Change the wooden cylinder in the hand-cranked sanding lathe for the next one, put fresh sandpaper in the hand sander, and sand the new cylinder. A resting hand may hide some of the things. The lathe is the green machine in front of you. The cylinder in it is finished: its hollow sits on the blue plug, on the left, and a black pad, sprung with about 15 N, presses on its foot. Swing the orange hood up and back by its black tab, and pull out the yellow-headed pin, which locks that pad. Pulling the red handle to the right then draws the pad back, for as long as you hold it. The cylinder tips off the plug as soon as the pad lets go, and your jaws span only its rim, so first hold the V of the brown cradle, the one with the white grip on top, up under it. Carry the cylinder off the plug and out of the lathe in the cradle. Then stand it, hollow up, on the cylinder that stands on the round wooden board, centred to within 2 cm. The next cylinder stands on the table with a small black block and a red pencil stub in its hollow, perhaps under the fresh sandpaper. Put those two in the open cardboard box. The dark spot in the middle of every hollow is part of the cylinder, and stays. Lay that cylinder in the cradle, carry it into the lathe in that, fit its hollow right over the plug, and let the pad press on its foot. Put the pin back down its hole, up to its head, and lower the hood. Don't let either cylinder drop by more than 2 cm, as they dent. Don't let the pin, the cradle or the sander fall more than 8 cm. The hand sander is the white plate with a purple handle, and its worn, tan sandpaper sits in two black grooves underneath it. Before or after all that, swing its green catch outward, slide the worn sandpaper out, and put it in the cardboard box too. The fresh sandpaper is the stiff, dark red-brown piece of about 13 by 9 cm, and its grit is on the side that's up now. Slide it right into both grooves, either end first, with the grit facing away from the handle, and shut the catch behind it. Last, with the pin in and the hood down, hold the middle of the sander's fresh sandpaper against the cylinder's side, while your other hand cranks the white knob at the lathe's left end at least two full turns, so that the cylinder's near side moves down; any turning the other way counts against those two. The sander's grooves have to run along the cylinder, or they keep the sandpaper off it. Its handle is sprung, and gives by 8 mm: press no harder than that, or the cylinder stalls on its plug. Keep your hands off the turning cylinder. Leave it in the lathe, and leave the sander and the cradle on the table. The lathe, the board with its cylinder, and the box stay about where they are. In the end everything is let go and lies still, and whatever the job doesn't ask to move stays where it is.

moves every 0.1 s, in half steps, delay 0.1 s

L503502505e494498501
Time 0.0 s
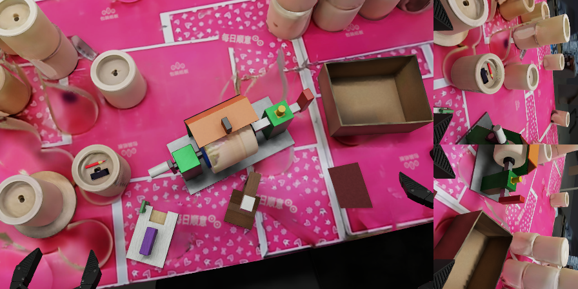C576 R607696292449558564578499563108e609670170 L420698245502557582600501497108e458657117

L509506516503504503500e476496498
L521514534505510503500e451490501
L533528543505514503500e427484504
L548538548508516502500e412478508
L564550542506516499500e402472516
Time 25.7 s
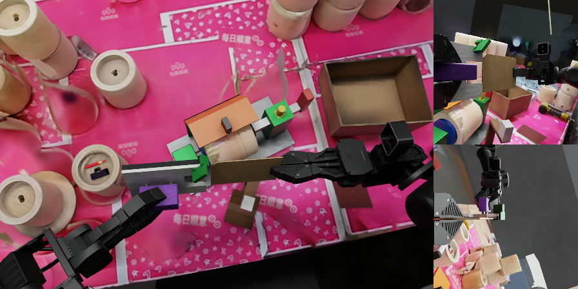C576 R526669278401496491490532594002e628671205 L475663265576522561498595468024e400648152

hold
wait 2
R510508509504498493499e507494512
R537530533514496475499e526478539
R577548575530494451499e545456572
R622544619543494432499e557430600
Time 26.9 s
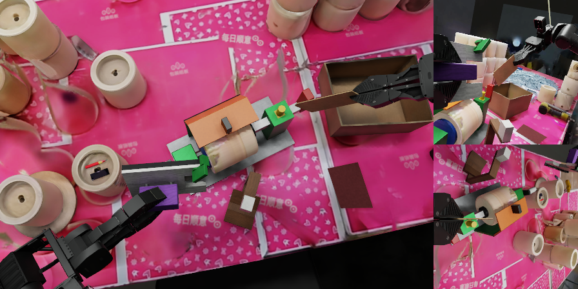C576 R579665324435575510500486599002e644641233 L475663265576522561498595468024e400648152

R583400567523512471499e508434527
R533454526511506488499e502472509
R507492506
hold
hold
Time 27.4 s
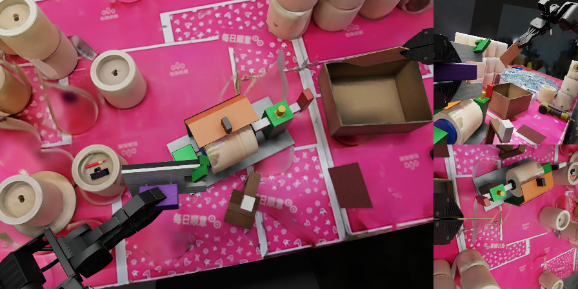C576 R589653332446581521502476597002e646630239 L475663265576522561498595468024e400648152

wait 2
R505516505500502498499e500502500
R519558523501508488499e498510500
R538616538502516474499e496520499
R550660540504518466499e495530497
R553684529505514460499e494536492
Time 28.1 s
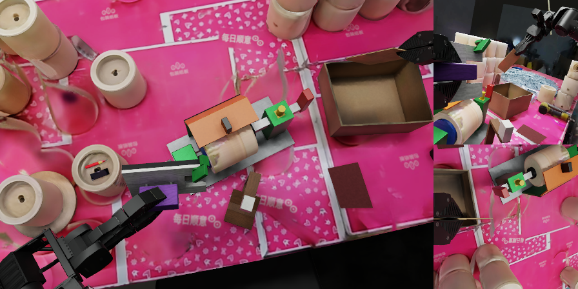C576 R597672341463588530507471595002e645633238 L475663265576522561498595468024e400648152

R552688516508508457499e492538492
R542672504510500457499e492538490
R528646492509494463499e492534490
R515610487506492473499e494526490
R505564489504494484499e496518493
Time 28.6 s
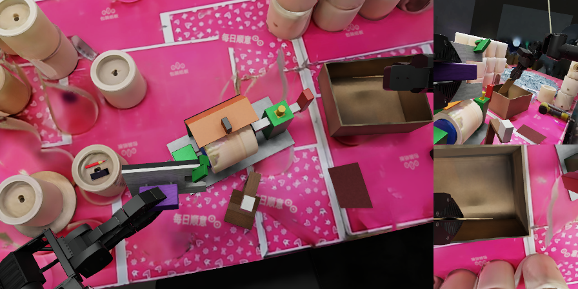C576 R608710344496592540496460592002e644640237 L475663265576522561498595468024e400648152

R497526493501498494499e499508496
R494506499
R496498501
hold
hold
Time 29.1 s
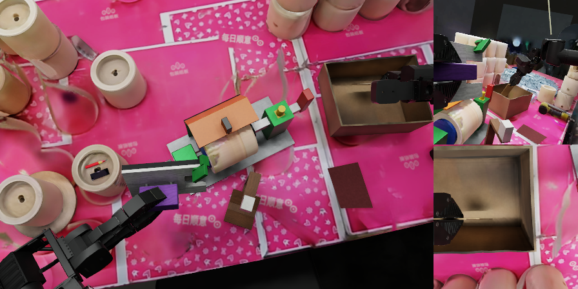C576 R608714343498592540494460591002e643642236 L475663265576522561498595468024e400648152

R498508501
R497516503
R500518502
R500516502
R500516502
R498516501
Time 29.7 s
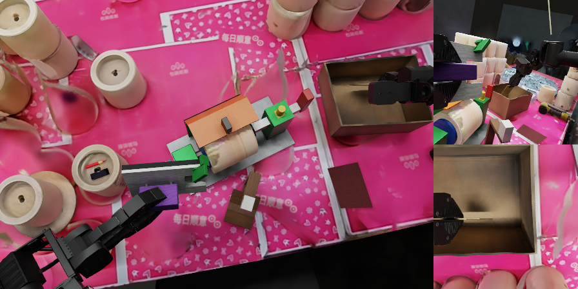C576 R608717344498592540494460591002e642643237 L475663265576522561498595468024e400648152

R498516501
R500514502
R500514502
R500512502
R498510501
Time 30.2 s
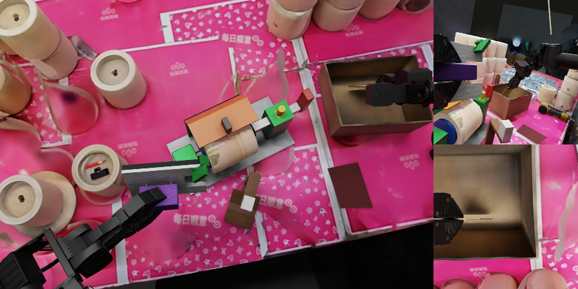C576 R608720344498592540494460591002e642645237 L475663265576522561498595468024e400648152

R498510501
R498510501
R500510502
R500506502
R500506502
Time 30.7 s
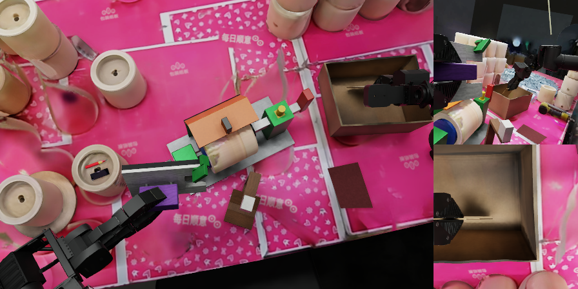C576 R608722344498592540494460591002e641646237 L475663265576522561498595468024e400648152

R498508501
R498510500
R498510501
R500510502
R498510501
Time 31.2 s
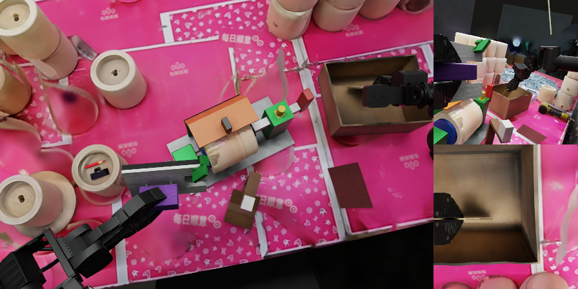C576 R608724345498592540494460591002e640647238 L475663265576522561498595468024e400648152

R498506500
R498504500
hold
hold
R500502500500500500539
R500502500500500500539
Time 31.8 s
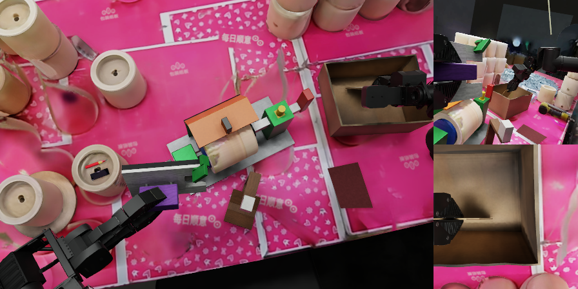C576 R608725345498592540494460591005e640648238 L475663265576522561498595468024e400648152

R498502500500500500532
R498500500500500500514
hold
hold
hold
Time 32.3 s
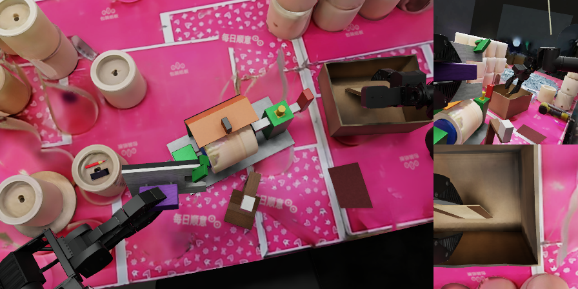C576 R608725345498592540494460591040e641647237 L475663265576522561498595468024e400648152

hold
R499492498
R499484496
R502462490
R504442484
R503424486
R503416488
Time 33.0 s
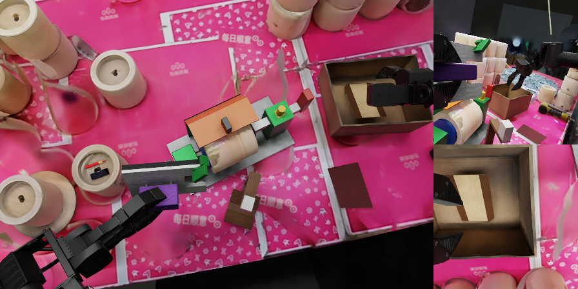C576 R608714342498592540494460591040e643643236 L475663265576522561498595468024e400648152

R502412492502498500515
R501412494502498500515
R502422492500500500535
R501426494502500500528
R501434494502500500540
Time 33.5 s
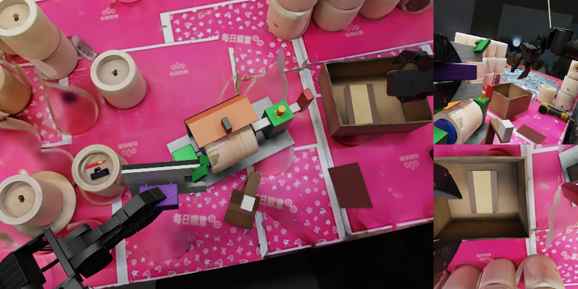C576 R608695340497592540494460592065e645638234 L475663265576522561498595468024e400648152

R499440494502500500529
R501458496500500500527
R500472498500500500515
R500486500500500500507
R500492502
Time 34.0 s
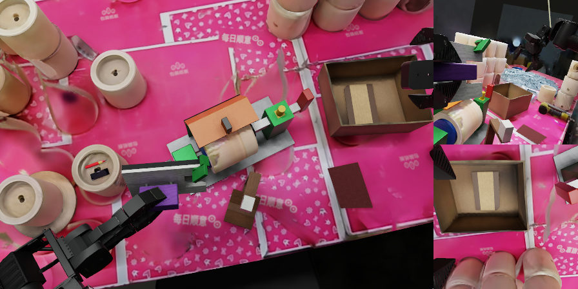C576 R608684339497592540494460591107e646637233 L475663265576522561498595468024e400648152

hold
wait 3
L502498499499500498490e500500500
L510496494494500490490e502502499
L521494489488500481490e505506497
L530490484483500469490e508508494
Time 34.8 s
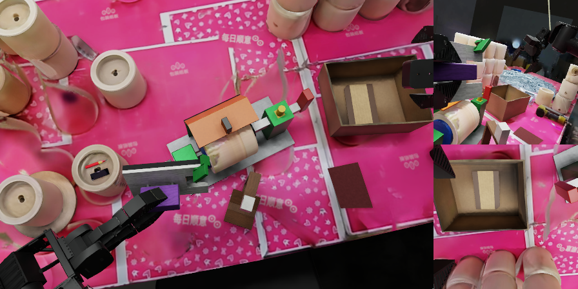C576 R608684339497592540494460591108e646637233 L477662264577519561505593464024e400648151

L536486480476500462490e508510492
L538484478470500454490e511512490
L538482476465502449490e513516489
L536480480460500443490e515518487
L533480483457500439490e518516484
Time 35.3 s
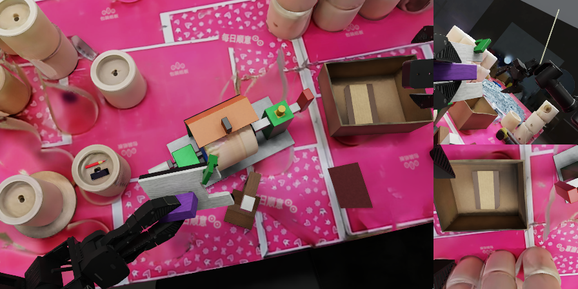C576 R608684339497592540494460591108e646637233 L485656260581501558542569441024e403651149

L531482483453500436490e518516484
L526486487450500433490e521516482
L523490489448502432490e523516481
L521500490446502432490e523516481
L521506490446502432490e523512479
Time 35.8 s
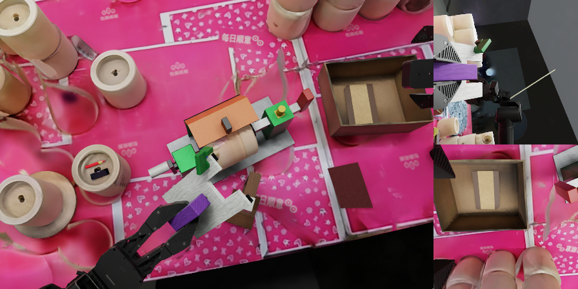C576 R608684339497592540494460591108e646637233 L490653258575480563565502424024e408655144

L518512492446504434490e523512479
L521514490447506436490e523510479
L523516489451506439490e523508481
L524518487454506442490e521506482
L524520485457506447490e519506482
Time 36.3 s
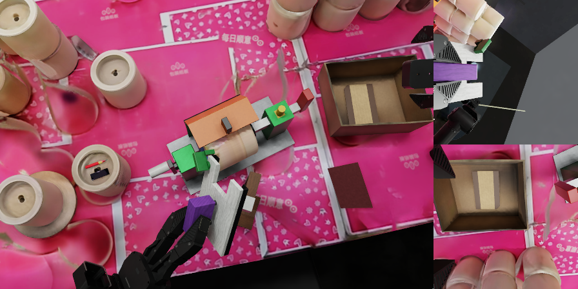C576 R608684339497592540494460591108e646637233 L494657257563473573544435438024e414658140

L524518485461506454490e518504484
L524514485468506460490e515502487
L522508487475506467490e512504491
L517504490483504476490e510502492
L510500494491502486490e507502496
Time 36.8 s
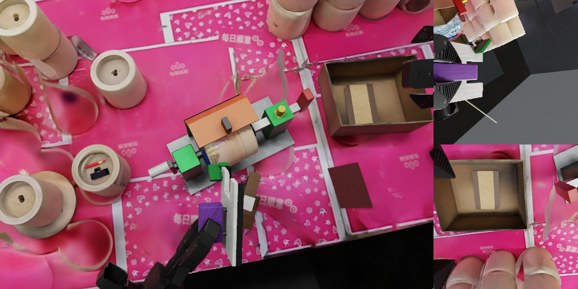C576 R608684339497592540494460591108e646637233 L498661254557474578516410458024e417659137

L505498495497500493490e503500497
L503496497
L500494498
L500496500
L500496500
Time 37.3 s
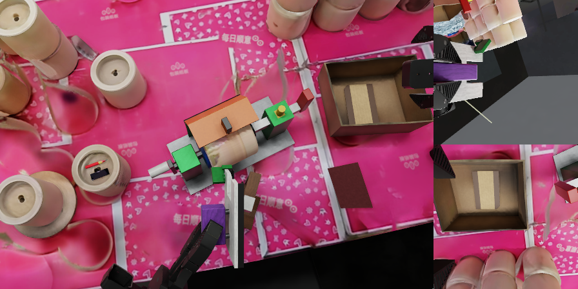C576 R608684339497592540494460591108e646637233 L499661254556473578514409460024e418659136

L500496498
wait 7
R494504501500496498500e500500502
R479512503501488494500e499498506
R460524505502476490500e497496514
R442536503501462488500e495492519
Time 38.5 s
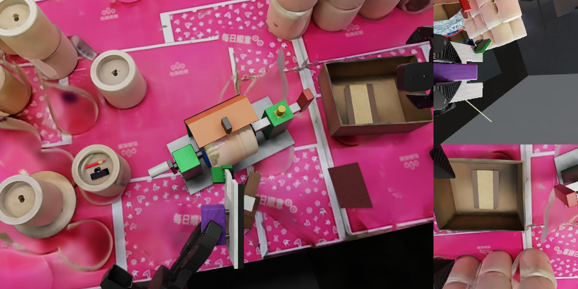C576 R604686339497591541484459590108e646636235 L499661254556473578513410459024e418659136

R431550496498452483500e494488525
R427562485496448481500e494486527
R427570471496442483500e494482525
R435578452494438482500e497480522
R452584433490440483500e497476520
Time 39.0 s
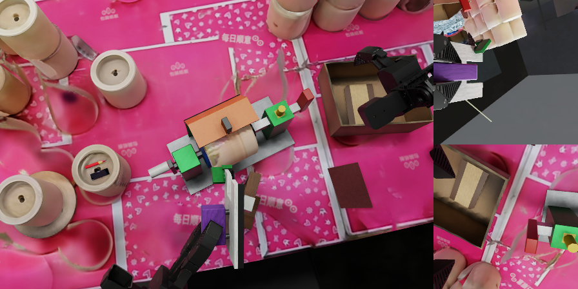C576 R587700335492593536441466574108e645633240 L499661254556473578513410459024e418659136

R466586418485442484500e498476518
R486582409483446486500e499476514
R502574404480452487500e500476508
R515562407480460489500e501478504
R519546418483468494500e502482500
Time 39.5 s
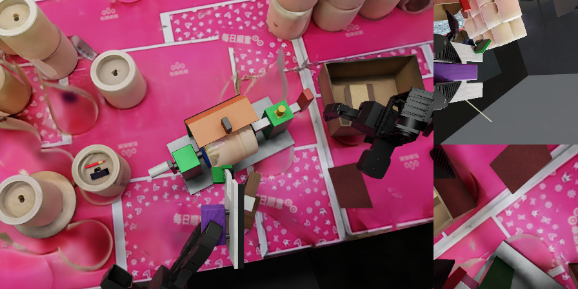C576 R581722309490598515408485536108e644627243 L499661254556473578513410459024e418659136

R521532437486478497500e502486499
R517520461491488496500e502492499
R508510485e500496500
hold
R501500504
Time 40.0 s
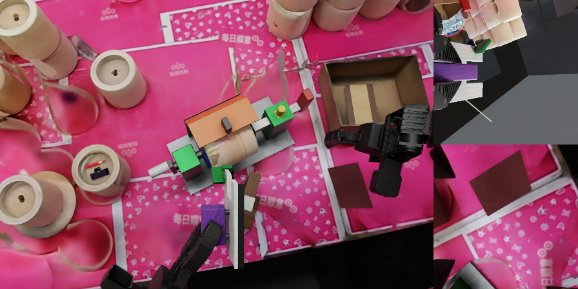C576 R583726300491599507404489527108e645625243 L499661254556473578513410459024e418659136

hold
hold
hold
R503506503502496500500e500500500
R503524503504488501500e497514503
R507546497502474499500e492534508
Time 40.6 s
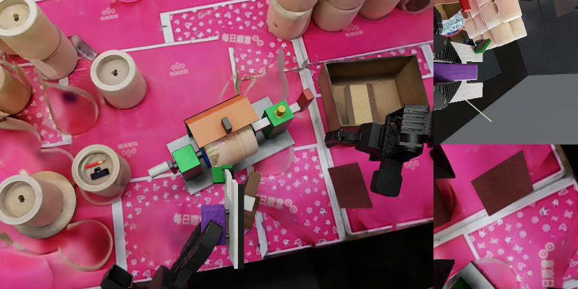C576 R584728301491599508403489523108e644627244 L499661254556473578513410459024e418659136

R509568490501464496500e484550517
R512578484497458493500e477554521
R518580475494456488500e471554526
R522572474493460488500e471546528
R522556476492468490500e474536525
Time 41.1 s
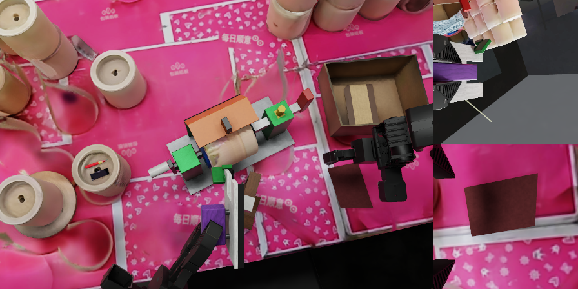C576 R590747296497600503401497486108e639637248 L499661254556473578513410459024e418659136

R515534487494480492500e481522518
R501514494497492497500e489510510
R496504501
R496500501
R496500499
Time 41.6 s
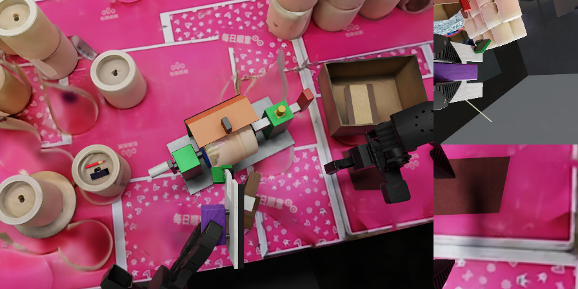C576 R592751295500600500402500478108e637640251 L499661254556473578513410459024e418659136

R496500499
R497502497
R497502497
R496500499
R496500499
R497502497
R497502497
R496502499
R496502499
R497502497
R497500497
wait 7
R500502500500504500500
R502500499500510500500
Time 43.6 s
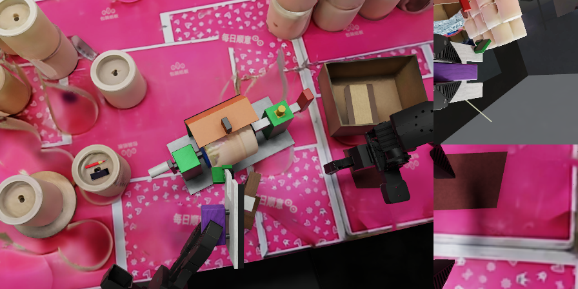C576 R592751295500600500402500479108e637640250 L499661254556473578513410459024e418659136

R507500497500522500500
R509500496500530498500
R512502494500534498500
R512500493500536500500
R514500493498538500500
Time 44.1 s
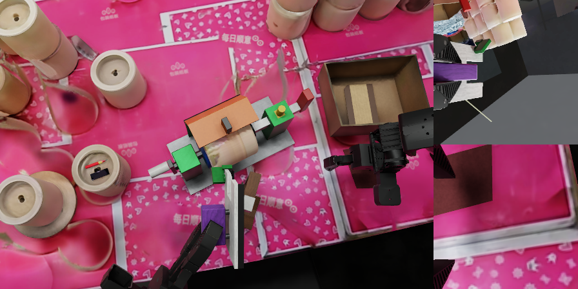C576 R593751294500600500400500502108e639638248 L499661254556473578513410459024e418659136

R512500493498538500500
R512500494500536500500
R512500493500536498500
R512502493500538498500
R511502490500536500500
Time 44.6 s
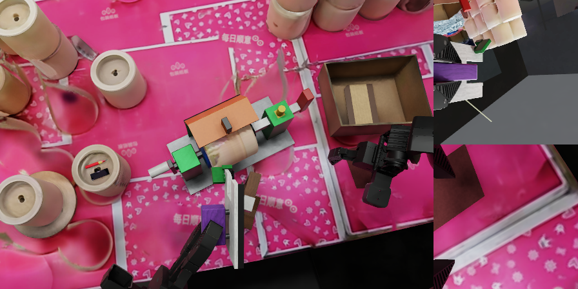C576 R595751293500600500408500540108e643633244 L499661254556473578513410459024e418659136

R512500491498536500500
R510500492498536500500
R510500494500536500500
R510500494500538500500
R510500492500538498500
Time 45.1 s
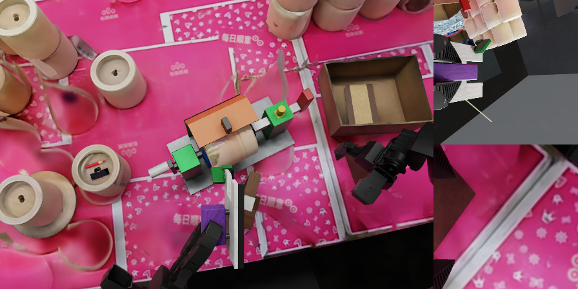C576 R598751292500600500427500569108e644629242 L499661254556473578513410459024e418659136

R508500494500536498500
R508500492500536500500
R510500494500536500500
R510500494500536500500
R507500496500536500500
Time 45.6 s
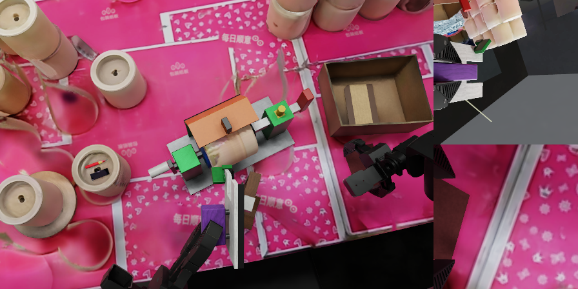C576 R600751290500600500455500589108e645628241 L499661254556473578513410459024e418659136

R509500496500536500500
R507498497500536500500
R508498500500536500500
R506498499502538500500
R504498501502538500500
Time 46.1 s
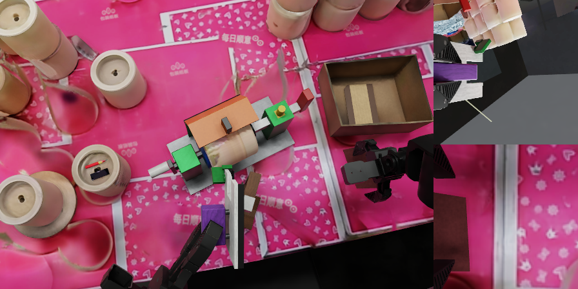C576 R602751288500600499484501599108e645627241 L499661254556473578513410459024e418659136

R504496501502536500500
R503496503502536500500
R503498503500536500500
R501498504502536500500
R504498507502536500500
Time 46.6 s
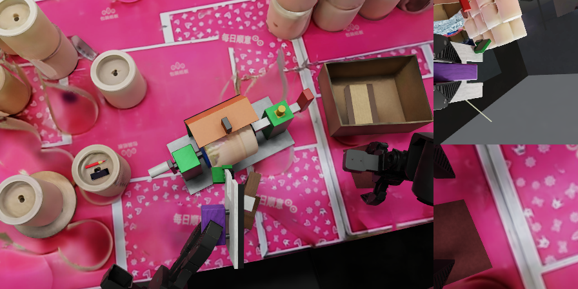C576 R604751287500600499522501597108e645628242 L499661254556473578513410459024e418659136

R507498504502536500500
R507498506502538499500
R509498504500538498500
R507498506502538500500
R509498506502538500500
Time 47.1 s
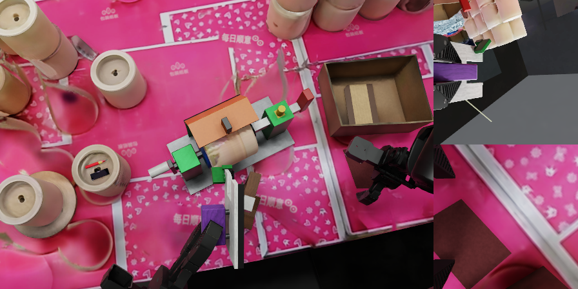C576 R605751286500600499554501584108e644629243 L499661254556473578513410459024e418659136

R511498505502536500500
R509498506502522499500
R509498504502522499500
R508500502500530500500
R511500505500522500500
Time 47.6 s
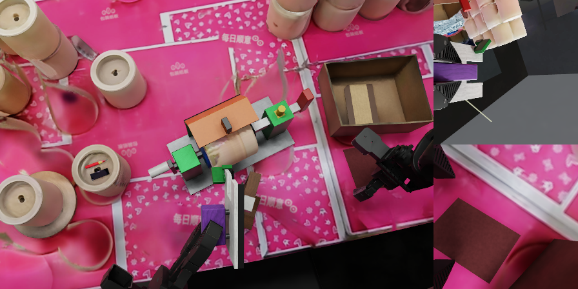C576 R606751285499600499574501567108e644628243 L499661254556473578513410459024e418659136

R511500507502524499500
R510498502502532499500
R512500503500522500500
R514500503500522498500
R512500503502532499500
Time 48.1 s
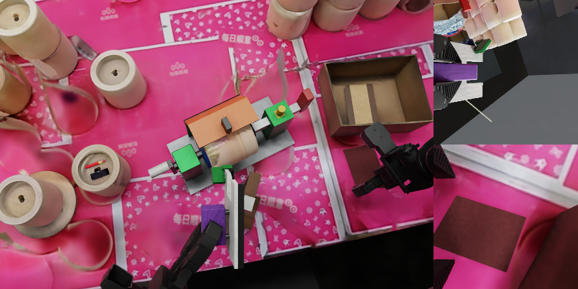C576 R608751285499600499587501550108e645627242 L499661254556473578513410459024e418659136

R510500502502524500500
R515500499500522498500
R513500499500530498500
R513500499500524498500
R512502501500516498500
